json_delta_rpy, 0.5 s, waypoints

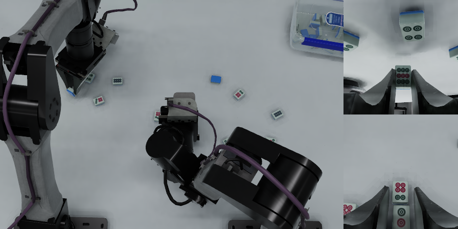R 287 -25 22, 96 0 -27, 1 -100 4, 26. L 333 226 33, -22 13 -97, -49 -87 0, 16. Camera -10 -15 860, 32 1 -95, 2 -100 -1

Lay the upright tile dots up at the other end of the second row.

{"right": {"position": {"x": 4.9, "y": 10.9, "z": 30.9}, "rotation": {"roll": 6.0, "pitch": -2.2, "yaw": 1.6}, "grip": 0.25}, "left": {"position": {"x": 24.5, "y": -63.0, "z": 49.0}, "rotation": {"roll": -16.4, "pitch": -24.6, "yaw": 13.3}, "grip": 0.10}}
